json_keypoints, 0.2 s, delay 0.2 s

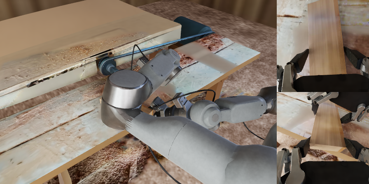R 552 36 18, 82 18 -54, 31 -94 16, 82. L 634 60 18, 40 31 -86, 28 -94 -21, 83. Camera 12 486 698, 62 -48 -62, -62 -79 0
{"right": {"points": [452.9, 14.3, 83.1, 535.9, 83.9, 10.3, 567.6, -12.1, 26.7]}, "left": {"points": [586.3, 22.6, 121.8, 648.1, 11.6, 7.2, 619.5, 108.4, 29.0]}}

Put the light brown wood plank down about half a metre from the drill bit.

{"right": {"points": [437.8, 14.6, 92.8, 534.0, 50.3, 23.4, 543.7, -9.6, 33.1]}, "left": {"points": [570.5, 0.9, 130.8, 627.1, -0.1, 20.6, 619.3, 60.1, 33.5]}}
